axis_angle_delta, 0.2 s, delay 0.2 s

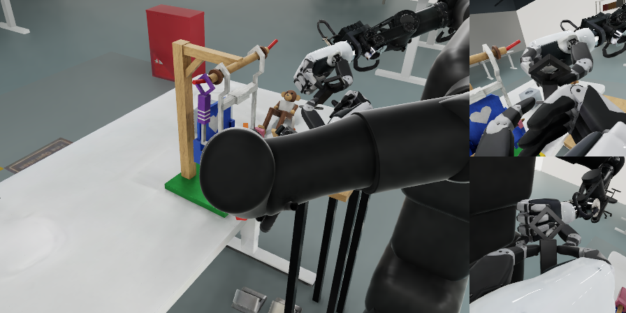R 278 -53 318, -55 80 -26, 77 60 23, 19, tips -3 110 202, -6 153 207, -16 119 142, -33 122 143, -50 129 144. L 271 -36 297, 72 -69 -5, -68 -70 -21, 30, tips 40 105 199, 44 160 203, 41 120 137, 59 124 134, 77 131 132. Camera -9 727 686, 46 -70 -55, -83 -55 1

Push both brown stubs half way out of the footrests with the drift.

right position: 0.0 0.0 0.1; rotation: 0.41 -0.81 -0.41 0.1; gripper: 0.0; index: 0.0 0.0 0.0; ring: 0.0 0.0 0.0
left position: -0.1 0.0 -0.2; rotation: -0.28 0.95 -0.18 0.7; gripper: 3.6; thumb: 0.0 0.1 0.0; index: 0.0 0.0 0.0
